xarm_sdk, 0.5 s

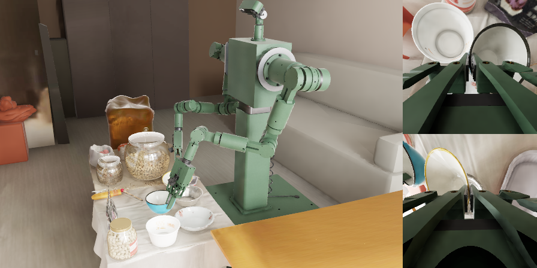R 437 -83 137, 16 43 -89, -30 -83 -46, 3. L 562 194 124, 38 -4 -92, 32 -93 18, 5. Base. Camera 908 1574 976, -32 -88 -34, -94 34 0
right.set_servo_cartesian([436.8, -82.8, 136.9, -152.5, -0.3, -20.1])
right.set_gripper_position(34)
left.set_servo_cartesian([561.7, 193.9, 124.1, 169.2, -19.8, 23.0])
left.set_gripper_position(51)
base.move(0.0, 0.0, 0.0)

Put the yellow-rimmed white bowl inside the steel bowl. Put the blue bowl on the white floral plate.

right.set_servo_cartesian([403.9, -70.9, 135.1, -153.0, -0.1, -15.4])
right.set_gripper_position(0)
left.set_servo_cartesian([452.2, 261.3, 112.4, 168.0, -19.6, 10.5])
left.set_gripper_position(0)
base.move(0.0, 0.0, 0.1)
